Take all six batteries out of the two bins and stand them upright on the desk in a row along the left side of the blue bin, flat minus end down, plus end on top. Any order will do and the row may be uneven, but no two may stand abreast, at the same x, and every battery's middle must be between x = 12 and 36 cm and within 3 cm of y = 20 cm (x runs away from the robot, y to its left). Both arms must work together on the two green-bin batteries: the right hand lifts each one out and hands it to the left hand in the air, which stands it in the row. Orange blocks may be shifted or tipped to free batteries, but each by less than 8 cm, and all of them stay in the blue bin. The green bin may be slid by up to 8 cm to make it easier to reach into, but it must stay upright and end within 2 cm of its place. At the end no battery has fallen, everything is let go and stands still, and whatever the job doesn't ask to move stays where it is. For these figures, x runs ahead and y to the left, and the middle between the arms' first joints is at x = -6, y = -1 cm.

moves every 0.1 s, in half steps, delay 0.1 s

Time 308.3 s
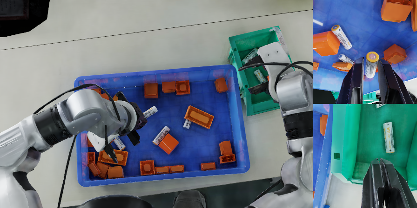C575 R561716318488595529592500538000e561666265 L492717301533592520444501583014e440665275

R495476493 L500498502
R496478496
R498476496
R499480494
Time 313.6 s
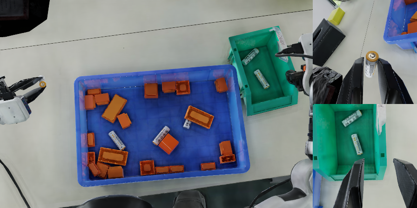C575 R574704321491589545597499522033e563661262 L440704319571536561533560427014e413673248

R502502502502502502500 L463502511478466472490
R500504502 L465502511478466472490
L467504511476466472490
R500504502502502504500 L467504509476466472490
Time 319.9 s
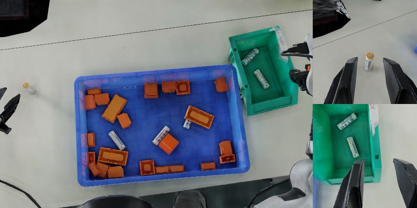C575 R576705322491588548598500518033e563662262 L422711316540538583591496458029e409668237

R504526504502492500500 L502492498499506506500
R507552509502486502500 L504486496499512512500
R507554509502488502500 L512476495498522522500
R512544503 L519472492497528528500
R512530499500500496492 L523474488495532530500
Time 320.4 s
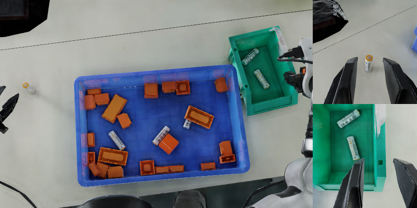C575 R576712324486587547597503525033e562665264 L423708316543541580587503451029e409666237

R508520499500500496492 L525478486495532532500
R504508502502500498470 L530482485495532532500
R504504500500500498474 L532486483495532532500
R502500502500500500488 L536490481497532532500
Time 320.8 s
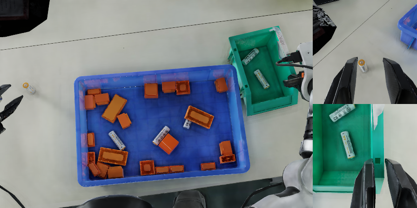C575 R577716323487587547597501525012e562667263 L428703313550552569574516435029e409661237

R502498500500500500490 L538494481497532532500
R505496492500502498490 L540496480497534532500
R506494482500502498490 L542498480497534532500
R507496467 L542500480497532534500
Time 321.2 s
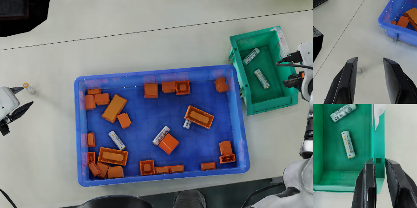C575 R577716323487587547597501525011e563667262 L435702310553562558555526421029e409659238

R508496459500506500490 L544504478497532534500
R506496454 L546506478497532534500
R502496456502506502490 L548510478497532532500
R502496456502506502490 L550512479497532532500
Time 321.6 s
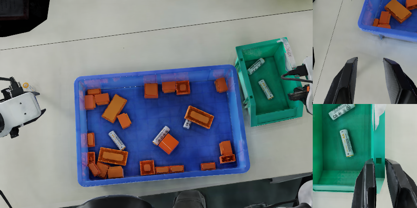C575 R580716314490588547598500522011e567665254 L442702306551573546533533412029e409658239

R502496456502506504490 L548514478499532532500
R501494466 L548516476497532532500
R498494478 L546518476497532534500
R497496492504502502521 L546520478497532534500
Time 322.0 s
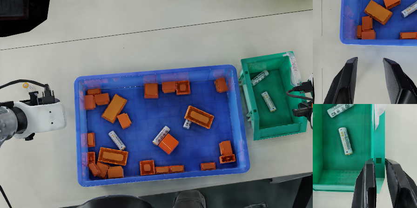C575 R581716306490588547598501519011e570661246 L451704302545582535508535407029e410659244

R500500500502502500521 L544522478499532534500
R502496504504502500516 L542524480499532534500
R506492505 L540522482499530534500
R506478501 L538522481499530534500
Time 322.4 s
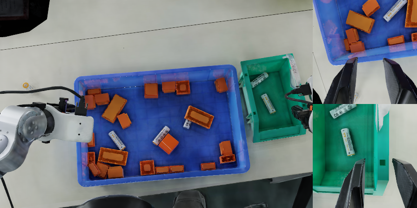C575 R580717305489588547598502519031e570660245 L460707297536590525483532407029e413660251

R503458506 L536522483499530532500
R504442502 L532522485499530532500
R504432500 L527522486499528530500
R500448500498494498509 L523520490499526528500e537506540
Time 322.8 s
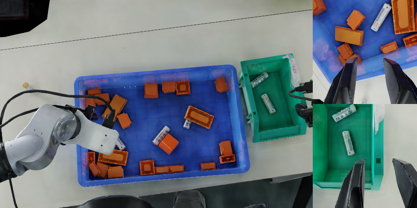C575 R580711306490587548598501519031e570657245 L467711294523596517460525412029e419661260

R498470502495486493509 L521518492500524526500
R500488500489476485506 L518512498502522522500
R498496496486468483500 L514510501504520522500
R494502495484464478500 L510510501502518518500
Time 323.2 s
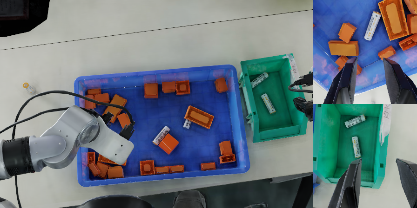C575 R577704308486588546595499530040e569656247 L471714291512599513444517419029e425661266

R490506497484464478500 L510508499502516518500
R486510499484464478500 L508508501503516516500
R484510501484464478500 L510506501503518514500
R482514502486464479500 L508506503503516514500e525478512
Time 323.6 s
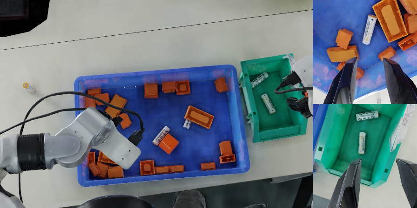C575 R573704309485592535585494552040e568658251 L472715290503599511436511424029e430660270

R484514503486466481500 L508504501503516512500e525476512
R492512499489476485500 L504506498499510510500
R496510502491480485500 L504508496499510508500
R498510502493480487500 L506504501501512508500
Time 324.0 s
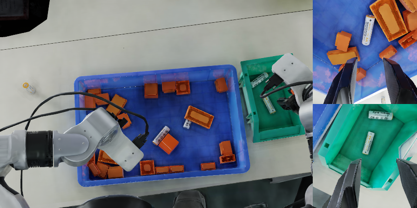C575 R569706310488596526573491568040e567660254 L473716290498599511430507428029e433658271

R493508505493478489500 L506502503501512510500
R498506502495484489500 L506502505503510508500
R502508502495482489500 L506502505503514510500
R502510502493478487500 L506504503503516512500e525478508
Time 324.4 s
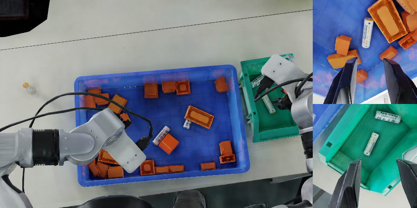C575 R567708310490597521563490577040e566661257 L474717290495599510427503432029e435657272

R499508506495480489500 L506502505503516512500e525476508
R506504503497492492500 L502504500501508508500
R508500501 L500504500
R506498501
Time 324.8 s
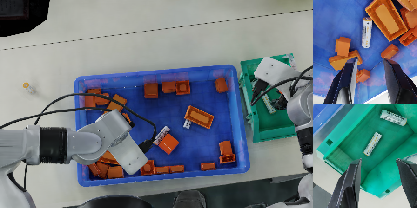C575 R567710311492598517554490584040e566662258 L474717290490599511423499436029e438655273

R506498503
R506498503 L502498504
R506498503
hold
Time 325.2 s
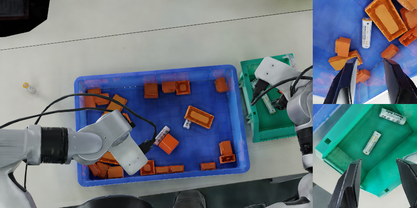C575 R567709311493598517554490583040e566662258 L474717290489599511423499437029e438655274

hold
hold
hold
R497504506500490500500 L508510501500504500494
R495510510498482500500 L516520501500506502494
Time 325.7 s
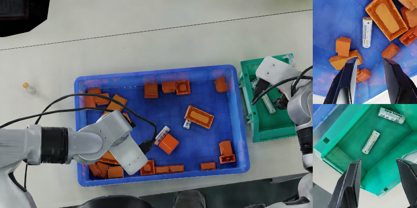C575 R567709311493598517554490584040e565662258 L474717290489599512422499437028e439655274

R497514512496476500500 L512532503
R499514512496476498500 L499536506
R501524508496484498500 L493546507
R502534504498492498500 L493552505
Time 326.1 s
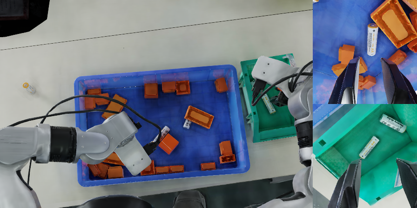C575 R566712314491599514543491590040e564664261 L476723291489599512421499439024e441658275

R502550504 L496546504
R500564504 L493536505
R499562506 L503522494
R500556504 L512514481
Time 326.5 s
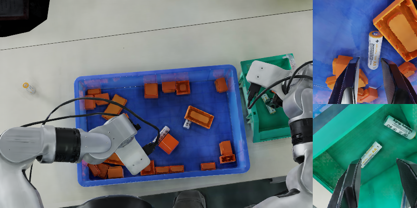C575 R565721315491599513540491591040e563668262 L475730292489599512421499439024e442662275

R502542504 L510506483
R504534500 L503504490
R504522500 L498504496
R504518498 L498506498
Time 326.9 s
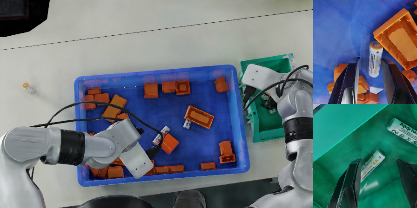C575 R565728316491599514540491591040e561672264 L477731290489599513420499440024e443663276

R502512498 L498506498
R502510496 L498506498
R502508496498500500496 L498506496500500500476
R502508496 L498508496500500500476
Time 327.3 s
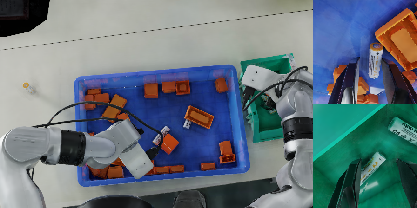C575 R565729316491599514541491591040e561672264 L477731290489599513420499440019e443664276

R502508496498500500461 L498504498498500500487
R500506498500500500463 L496504496498498500487
R500504496500500500477 L499492494498498500487
R500502496500500500487 L499482492
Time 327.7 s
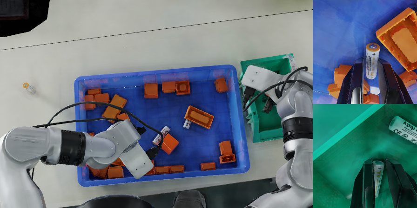C575 R565730316491599514541491591014e560673264 L477731290489599513420499440014e443663276

R501486494498500500487 L501458492
R503470492498502500487 L505440492
R503448492 L507432489
R499432494 L507430487
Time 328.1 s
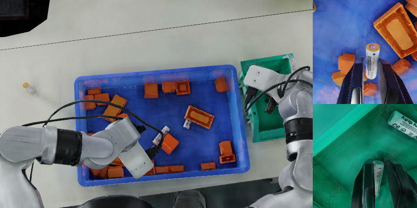C575 R567727315493599513541491591013e562671264 L477724290489598514420499440014e442659275

R497430494 L505454490
R493440493 L503480494
R494452495 L500496496
R494470497 Le504486498
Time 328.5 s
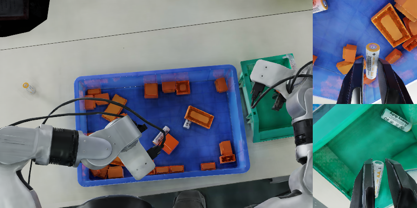C575 R568716314493599513541491591013e564666262 L478717288489599513420499440014e442655275

R494476499 Le504484498
R496476498
R498474500 L498502496
R498476500
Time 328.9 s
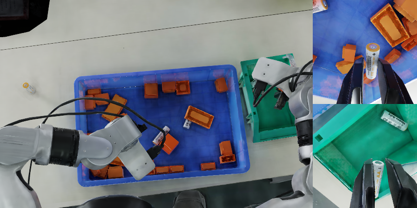C575 R567712313493599513541491591013e564664261 L478717288489599512421499439014e442653275

R498478500
R498478500
R498478500
R498482500e500480498
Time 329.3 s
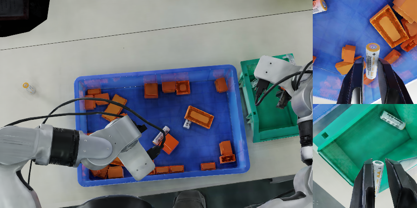C575 R567708313492599513541492591013e564662261 L478717288489599512421499439014e442653275

R500488500e500482498
R496500498
R496508496
hold
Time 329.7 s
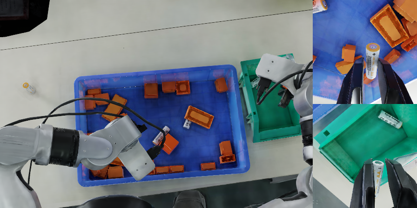C575 R568706313493599513541491591013e564660260 L478717288489599512421499439014e442653275

R496500500
hold
hold
hold
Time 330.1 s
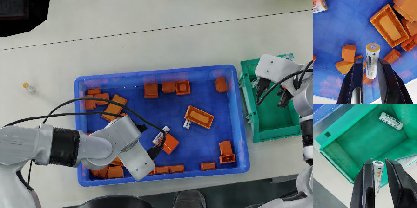C575 R567707313492599513541491591013e564660260 L478717288489599512421499439014e442653275

hold
R492524501500490500490 L497496508501494494490
R484548505500480498490 L494492518501490486490
R479566506500476500490 L489488527502480474490
R479570508500478500490 L489484533503476468490
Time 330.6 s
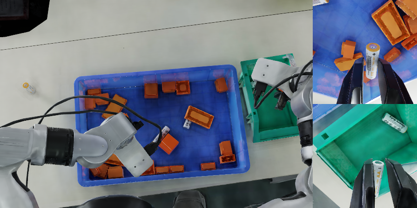C575 R566712313491599513535491593013e564662261 L477716290493599513424503435014e439653273

R489566509500488500490 L485482535503474464490
R497562508 L485480537503476462490
R501552506 L481480536503474462490
R503544506 L479480536503474462490
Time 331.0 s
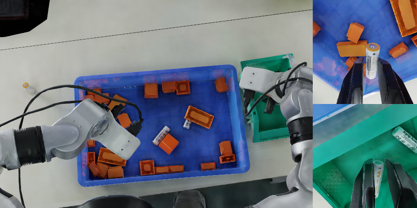C575 R562724315489599512528492596013e562667263 L472714296510598515440518422014e429655268

R504530504 L475482536503474462490
R506522503 L472482538505474462490
R506514501 L471480535505474462490
R504512498 L469480535505474462490
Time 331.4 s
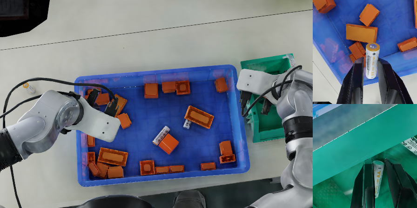C575 R562728315489599512528491596013e561670264 L466712303527594521461531413014e421657262

R504510496500500498514 L467480535506474460490
R504508498500498498512 L465482535508474461490
R506504497500498500511 L463480535508474461490
R510500497 L463480533508474461490
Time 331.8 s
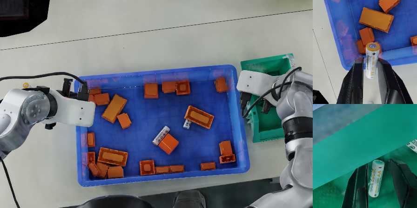C575 R563730315489599513528491596024e561671264 L459710308542586529485538409014e416659255

R517500494 L459480530508472461490
R523500492 L459482530508472461490
R519502494498502498495 L457482528508472461490
R510502497500500498495 L457482528510472461490
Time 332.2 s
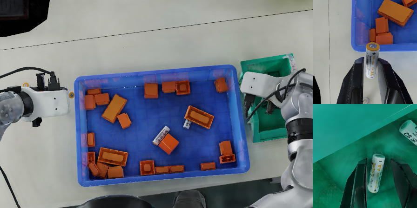C575 R565730315489599513527490596025e561671264 L451710313553575540511541409014e413662251

R506504497500500498476 L454482524510470461490
R502506498500500500478 L454482522510470461490
R502502498498500500487 L454482520510470461490
R502502498498500500487 L456484518510468461490
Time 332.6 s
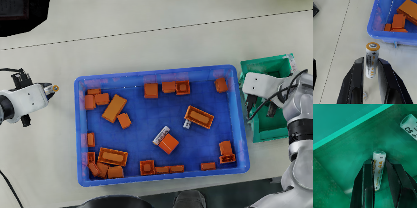C575 R566730314490599513527490596014e562670264 L443710316559562552536537414014e412665248

R500486496498500500487 L456484516510468461490
R502470496 L457486512510468461490
R501444494 L457486510509468463490
R500428496 L461488506509468463490
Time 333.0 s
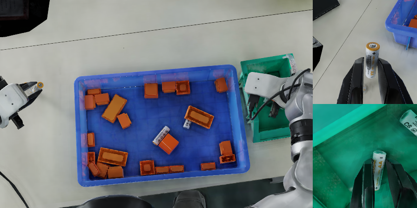C575 R567727314491599512527491596014e562669263 L436710318559548565559529425014e411668245

R499426494 L466490503510468461490
R495428493 L468494499510468461490e496528476
R497430492 L472494495512468461490
R499430492 L474490494511468463490
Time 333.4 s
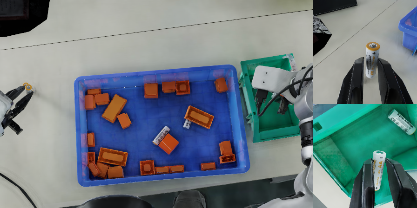C575 R568714312491599512528491596014e564663260 L430712317554535577578515439014e410672241

R498456496 L481488490513468463490
R498480498 L484496482511468463490
R498494500 L489522489508478475490
R498494502 L494544497507490489490
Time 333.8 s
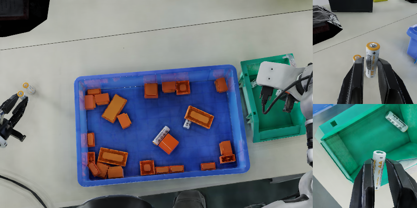C575 R568707312490599512527491596014e565660259 L427714315544521587589499455014e410677237

R500496502 L492552501504496498490
R500496502 L486554497
L488540495
L490530495
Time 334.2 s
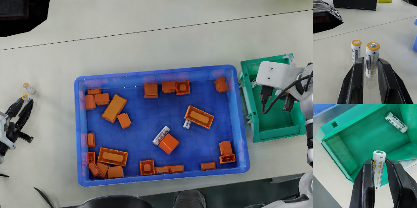C575 R567707312490599512528491596014e565660259 L428722315542518589591496458014e414685239

L490516495
L494510495
L496506496502500502517
Re498488500 L496506496500500502517
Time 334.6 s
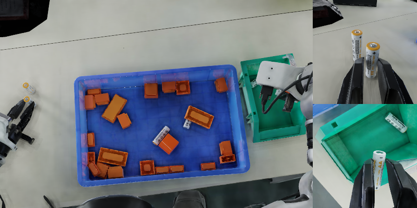C575 R567707312489599512528491596014e565659259 L427725315542517589591497458015e416688239

Re498486500 L497504494500500502513
R500506496 L497500492
R501512494 L493496485
L488494477
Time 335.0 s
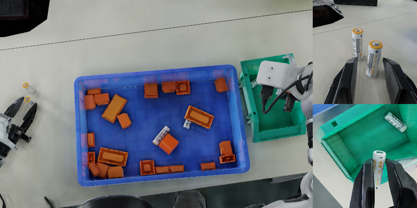C575 R568706312490599512527491596014e565658259 L427725315542518589591497458029e415688239

L485480466
L483470466
L486468473
L494470483
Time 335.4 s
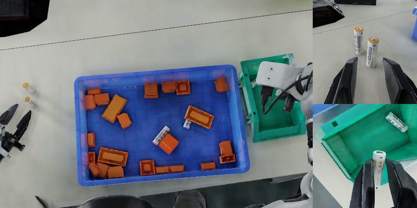C575 R568707312490599512527491596014e565658259 L424722310542519589590498457029e413684236

L495470488
L493472489
L495478491
L493480493
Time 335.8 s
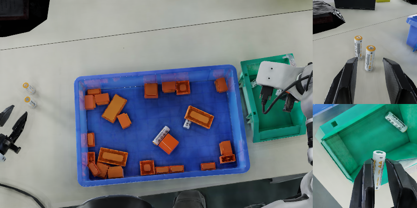C575 R568707312490599512527491596014e565658259 L424718308543518589590498457029e411679233

L493482493
L493484491
L493484491
L493488493
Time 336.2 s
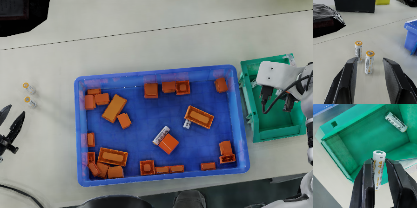C575 R568707312490599512527491596014e565658259 L424715308543518589590498457029e410677233

L494494495
L494500495
L492500495
L492500495
